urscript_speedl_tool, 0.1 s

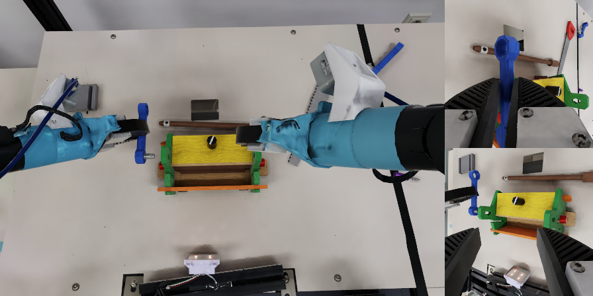R 60 400 156, -54 78 30, 84 54 10, 60. L -146 512 218, 65 64 42, 70 -72 1, 13. Camera 619, 0 94 34, 100 0 0

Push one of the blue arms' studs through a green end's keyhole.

speedl(in_tool([-0.040, 0.120, -0.071, -0.38, 0.26, 0.00]), a=5) # right
rq_move(93) # right
speedl(in_tool([-0.001, -0.006, 0.000, 0.00, 0.00, 0.00]), a=5) # left
rq_move(255) # left
